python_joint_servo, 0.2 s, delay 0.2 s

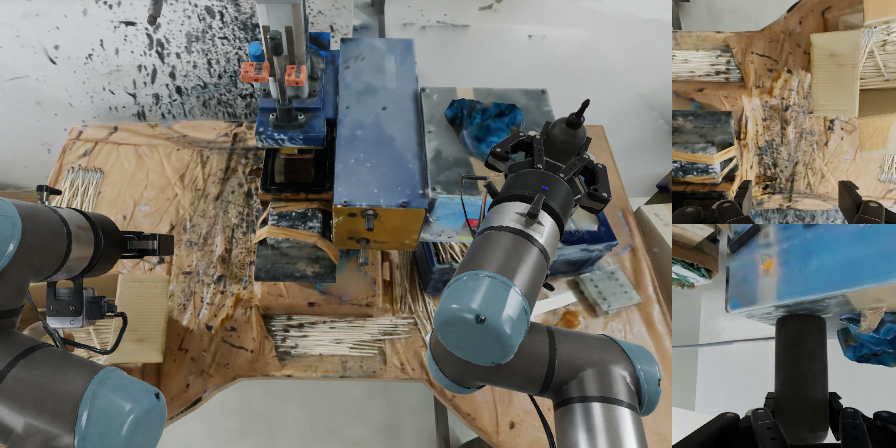R joints 80 -114 125 -181 -109 4, 478 -269 527, 86 -49 -17, 50 87 0, 45. L joints 73 -126 113 -104 -82 -17, 378 290 405, 46 0 -89, -2 100 -1, 73. Camera 81 -5 975, 51 3 -86, 4 -100 -1
right.servo_j([1.394, -1.990, 2.190, -3.159, -1.908, 0.065])
right.gripper.move(0.045)
left.servo_j([1.274, -2.190, 1.971, -1.816, -1.438, -0.289])
left.gripper.move(0.073)

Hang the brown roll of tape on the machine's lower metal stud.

right.servo_j([1.419, -2.025, 2.185, -3.118, -1.933, 0.069])
right.gripper.move(0.080)
left.gripper.move(0.054)
